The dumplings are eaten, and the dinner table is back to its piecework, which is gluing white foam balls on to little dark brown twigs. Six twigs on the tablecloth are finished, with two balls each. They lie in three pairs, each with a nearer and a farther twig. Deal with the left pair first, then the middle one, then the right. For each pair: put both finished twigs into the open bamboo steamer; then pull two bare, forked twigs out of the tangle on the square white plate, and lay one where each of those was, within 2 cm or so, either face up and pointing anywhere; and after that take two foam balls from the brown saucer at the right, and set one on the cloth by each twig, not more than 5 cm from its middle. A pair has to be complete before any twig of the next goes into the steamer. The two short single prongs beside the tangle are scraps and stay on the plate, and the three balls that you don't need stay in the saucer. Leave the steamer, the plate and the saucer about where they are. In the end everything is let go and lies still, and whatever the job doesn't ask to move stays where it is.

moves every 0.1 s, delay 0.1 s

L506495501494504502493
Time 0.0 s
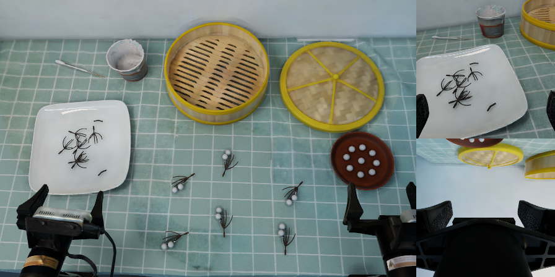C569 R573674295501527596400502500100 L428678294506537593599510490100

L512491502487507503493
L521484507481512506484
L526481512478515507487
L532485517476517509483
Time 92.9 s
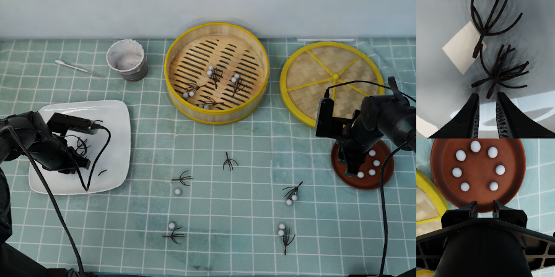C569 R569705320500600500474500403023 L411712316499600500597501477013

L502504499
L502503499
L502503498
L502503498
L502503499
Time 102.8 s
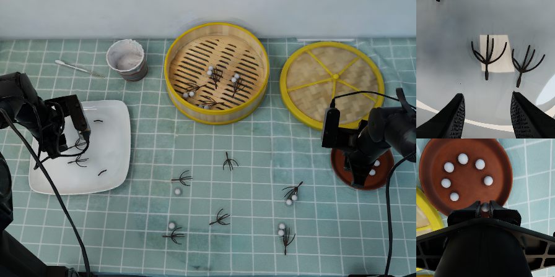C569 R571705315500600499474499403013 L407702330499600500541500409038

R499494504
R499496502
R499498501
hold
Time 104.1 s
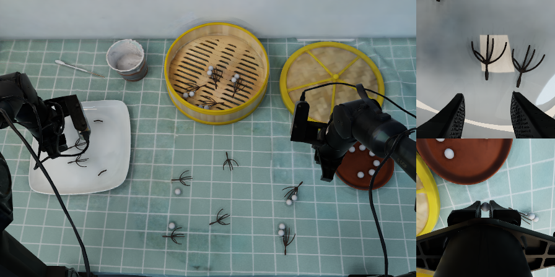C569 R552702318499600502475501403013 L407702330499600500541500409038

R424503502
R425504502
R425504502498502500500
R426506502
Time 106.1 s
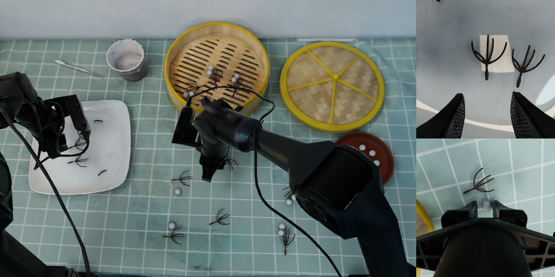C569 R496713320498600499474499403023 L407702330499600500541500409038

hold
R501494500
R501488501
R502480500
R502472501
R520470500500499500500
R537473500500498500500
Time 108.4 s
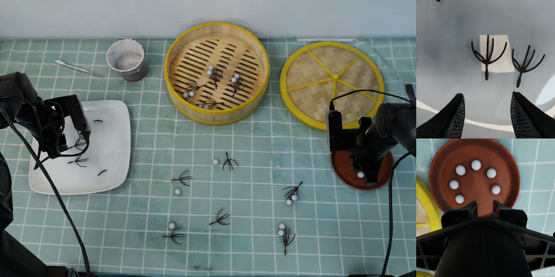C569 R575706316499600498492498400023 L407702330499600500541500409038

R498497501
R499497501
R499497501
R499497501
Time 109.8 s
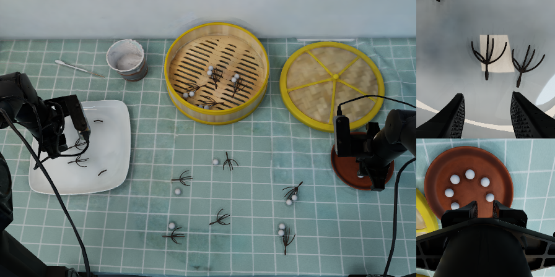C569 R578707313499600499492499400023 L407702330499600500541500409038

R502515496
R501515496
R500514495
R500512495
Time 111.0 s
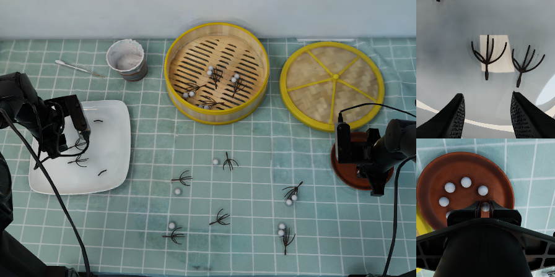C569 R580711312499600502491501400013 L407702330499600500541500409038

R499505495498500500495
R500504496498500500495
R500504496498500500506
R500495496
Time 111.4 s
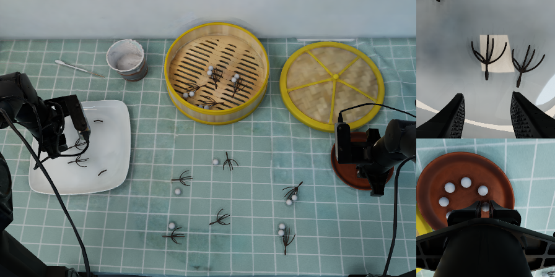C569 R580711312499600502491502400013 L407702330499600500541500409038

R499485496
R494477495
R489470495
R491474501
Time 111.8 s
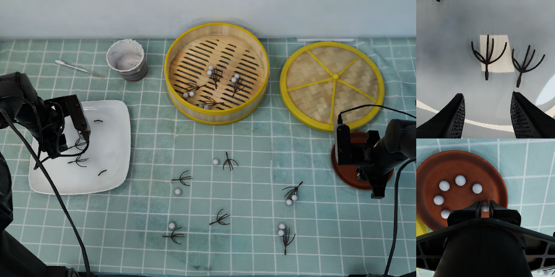C569 R579709310499600498491498400013 L407702330499600500541500409038

R496481504
R500487506
R501489507503500499500
R501489507503500499500
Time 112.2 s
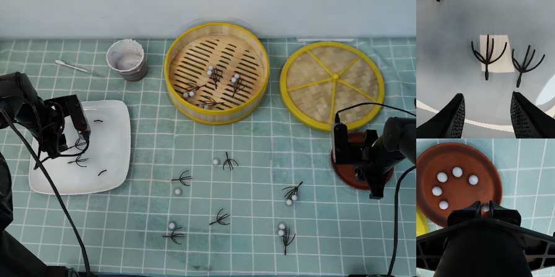C569 R577706309499600497492497400013 L407702330499600500541500409038

R501489507503500500500
R500492505
R500495503
R499498501
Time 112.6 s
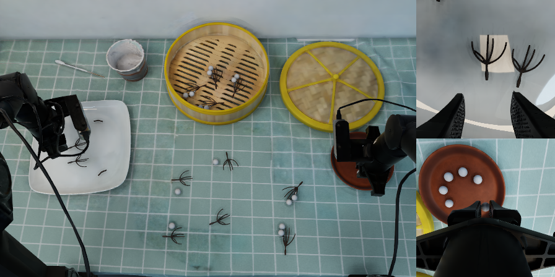C569 R577704310499600500491500400013 L407702330499600500541500409038

hold
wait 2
R492500497500497500500
R483500493500495500500
R467500485500490500500
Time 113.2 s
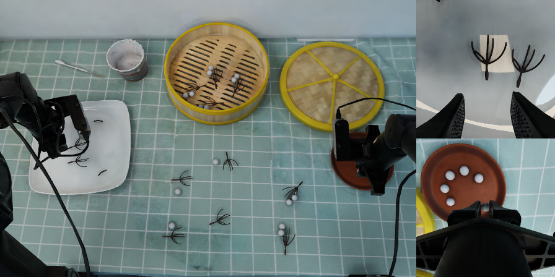C569 R576703311499600500493500400013 L407702330499600500541500409038

R456502478499487500500
R444502473499484500500
R437502470500482500500
R433502469500482500500
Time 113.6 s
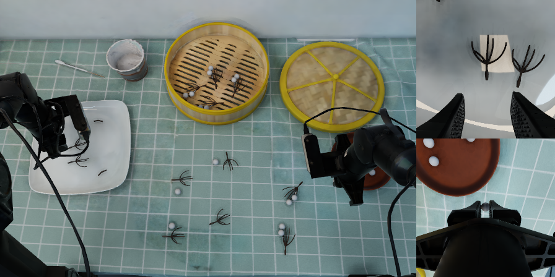C569 R560703304499600500511500401013 L407702330499600500541500409038

R432502468500481500500
R433502468500481500500
R432501470500481500500
R431502471500481500500
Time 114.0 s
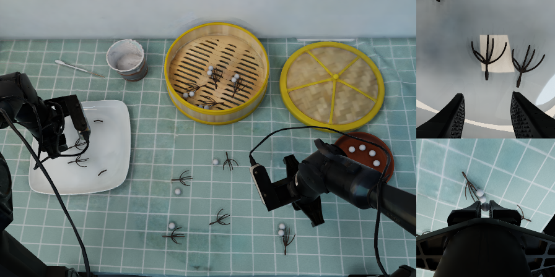C569 R536703293498600500535500406013 L407702330499600500541500409038

R432503470500481499500
R433506470500480499500
R434508470500480498500
R445517475500483498500
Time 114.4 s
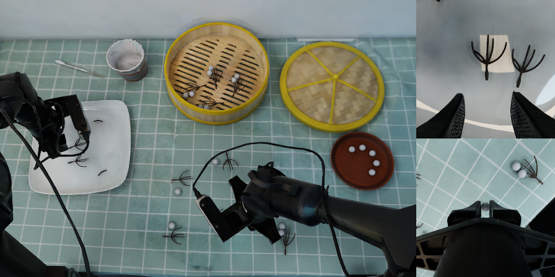C569 R512703284497600500557501418013 L407702330499600500541500409038

R457526479500485498500
R476529488500490499500
R489528496500494499500
R495518501500497501500
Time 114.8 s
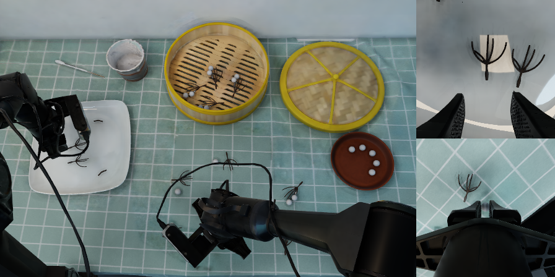C569 R499709277500600498570499428013 L407702330499600500541500409038

R497511502
R499507501500499500514
R501507501500500499511
R501506501500500499505
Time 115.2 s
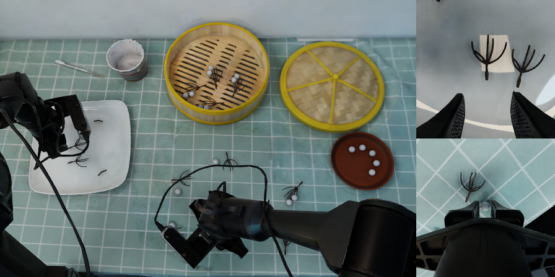C569 R498712277499600499571499430021 L407702330499600500541500409038

R500506500
R500504500
R500503501
hold
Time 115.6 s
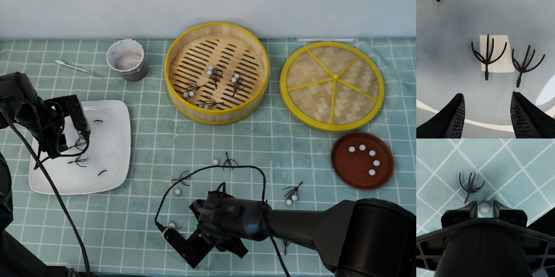C569 R498713277500600498571499430023 L407702330499600500541500409038

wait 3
R501494500
R501488500
R501481500
R500474501
R512474509
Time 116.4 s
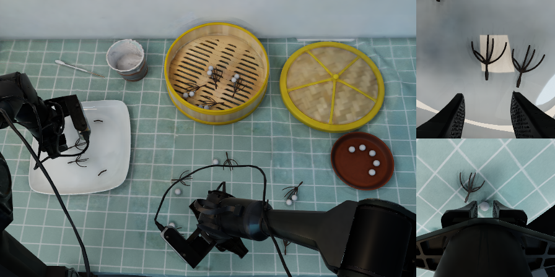C569 R498711277500600498571499430023 L407702330499600500541500409038

R525476517
R542484527
R553491531
R558496533500499499500
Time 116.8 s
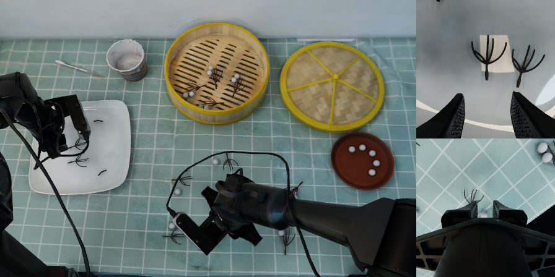C569 R507705284499600499571500429023 L407702330499600500541500409038

R558498535
R557498535
R556498536502498501500
R551498533502498501500
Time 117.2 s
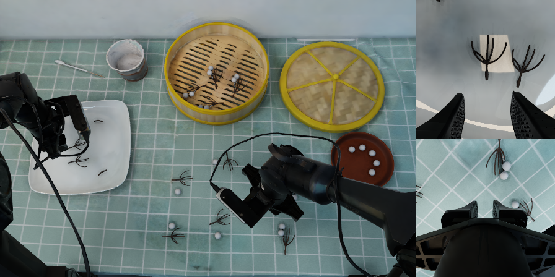C569 R528705295501600498570498429023 L407702330499600500541500409038

R547499530
R537498524
R529498519
R515498510
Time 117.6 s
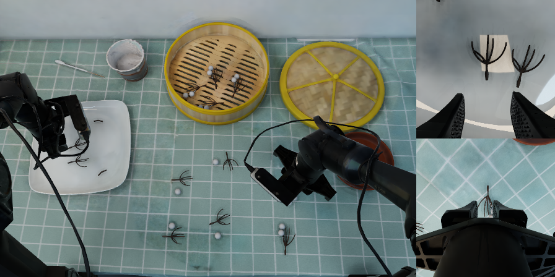C569 R543705305501600499571499430023 L407702330499600500541500409038

R506498505
R500498502
R499498501
R498498500
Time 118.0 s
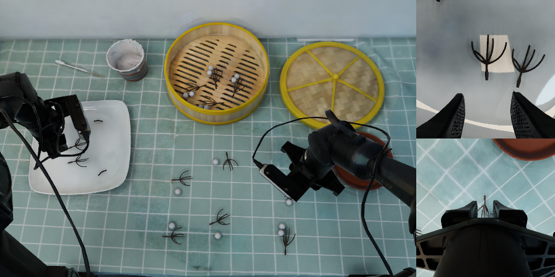C569 R546705306501600499572499430023 L407702330499600500541500409038

R498498501
R499498501
hold
R499498501
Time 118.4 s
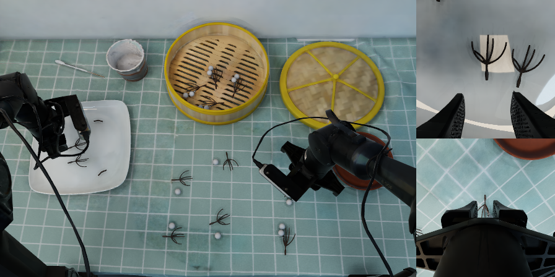C569 R546705306500600499572499430023 L407702330499600500541500409038

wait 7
R500508500
R500515500
R501522499
R502527497
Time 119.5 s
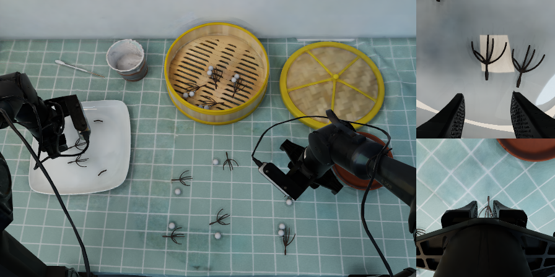C569 R545706308499600501572502430023 L407702330499600500541500409038

R502524496
R502519496
R502515495
R503512495
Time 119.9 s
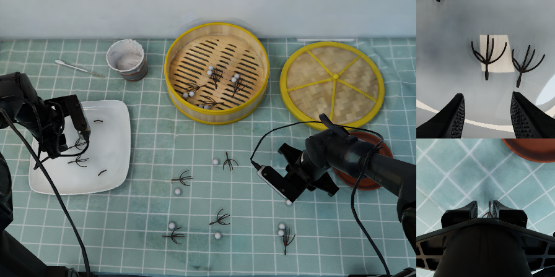C569 R545712308499600501571502430023 L407702330499600500541500409038

R503510495
R503509494
R503508494498499499495
R503507494498499499495
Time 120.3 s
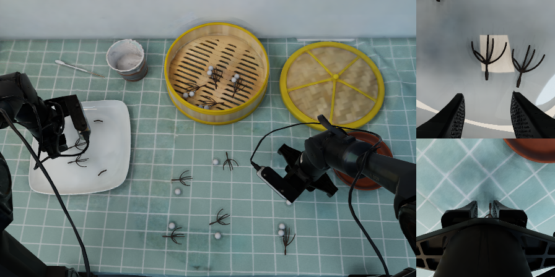C569 R545713308499600502571502430022 L407702330499600500541500409038

R503507494497499499495
R503506494497500499495
R503505495498500499495
R502503497499500499495
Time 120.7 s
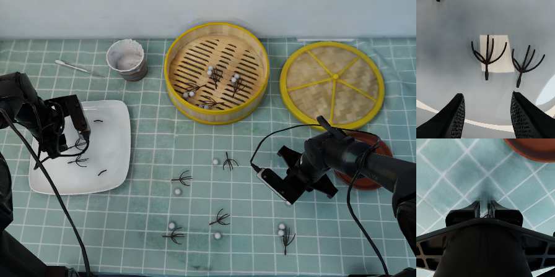C569 R545714307499600500572501431015 L407702330499600500541500409038

R502502498499500499495
R501502499499500499495
R501502499500500500495
R500502500500500500495
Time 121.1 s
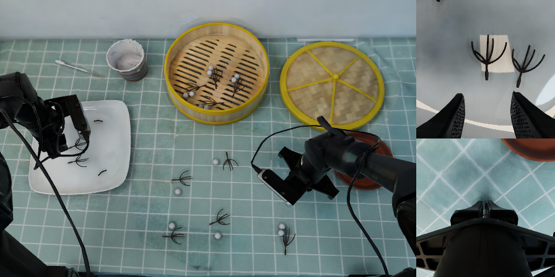C569 R546714307500600499572500430005 L407702330499600500541500409038

hold
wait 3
R499492501
R499482501
R496474506
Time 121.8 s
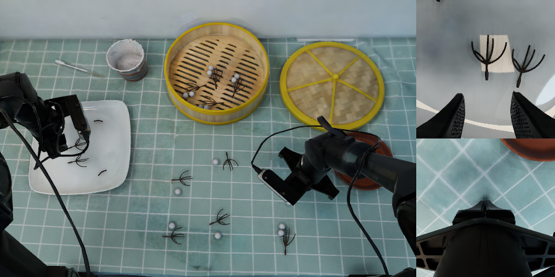C569 R546714307500600499572500430002 L407702330499600500541500409038

R492466511
R494473509
R497482504
R499489500
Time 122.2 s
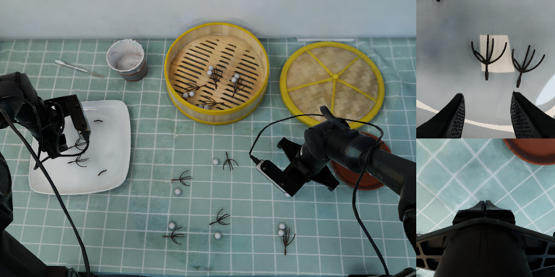C569 R544708310499600500572500430002 L407702330499600500541500409038

R499491500
R499491500
R499493500
R499495500
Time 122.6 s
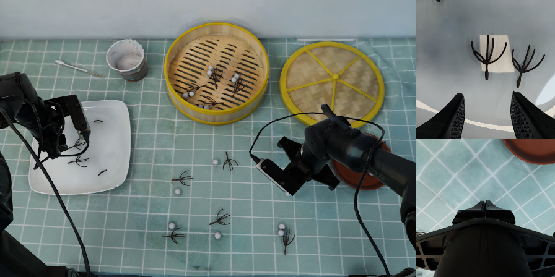C569 R544706310500600500572500430002 L407702330499600500541500409038

R499498500
hold
hold
hold
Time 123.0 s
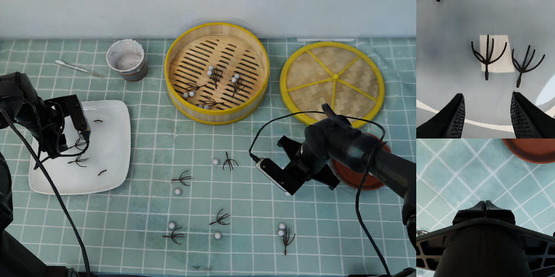C569 R544706310500600500572500430002 L407702330499600500541500409038

R497496507501504500500
R495492514502507501500
R490485526504514502500
R487481533504519503500
R483477542504525504500
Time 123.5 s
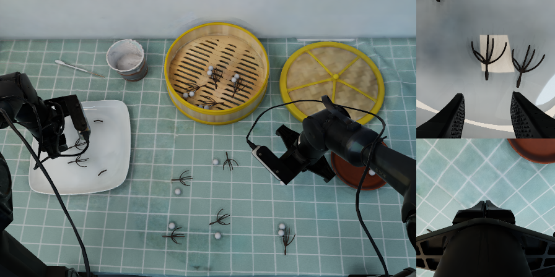C569 R541701316497600504564505424002 L407702330499600500541500409038

R481474548504529505500
R479475553504531506500
R479477555504532507500
R479483557503532508500
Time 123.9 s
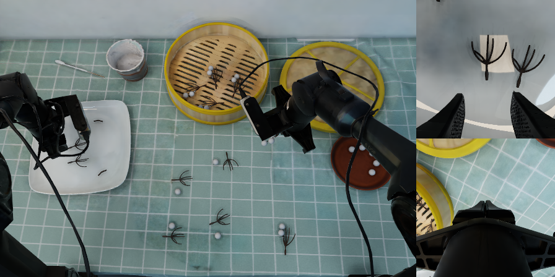C569 R533691333493599513537514408002 L407702330499600500541500409038

R479487559503532508500
R479493561503532509500
R479498562503532510500
R480503563503531511500
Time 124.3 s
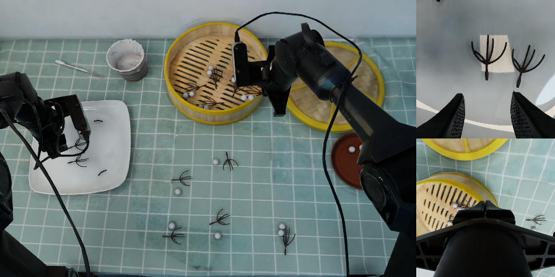C569 R524686353489597520501521402002 L407702330499600500541500409038

R480506564503531511500
R482519559501531511500
R483531554500531511500
R491543536497527509500
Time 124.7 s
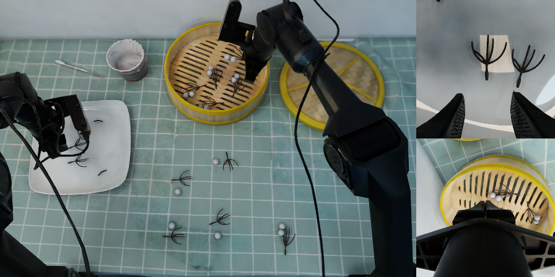C569 R515688374485595529465522409002 L407702330499600500541500409038

R498549521495523506500
R503540509495514503500
R504529507497507501500
R504515507
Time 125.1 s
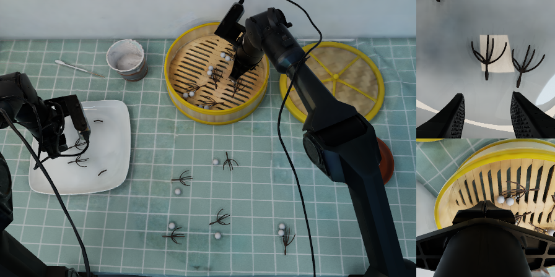C569 R513702379486596526445514418002 L407702330499600500541500409038

R503507507
R503503506
R503502506
R504503506
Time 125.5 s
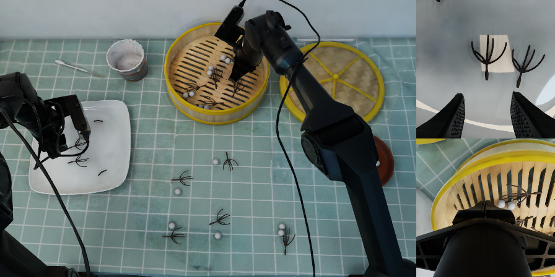C569 R513704379487596525444514418002 L407702330499600500541500409038

R504503505
R503503505
R502503503
R501502501
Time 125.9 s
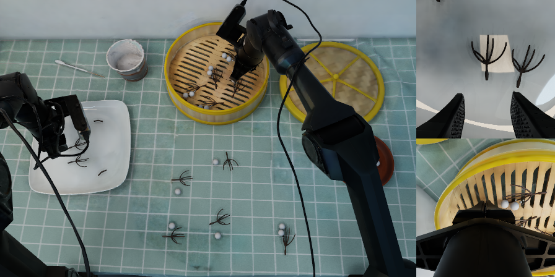C569 R514705381487596526443514419002 L407702330499600500541500409038

hold
hold
hold
R500499500500500500520
R500498500500500500520
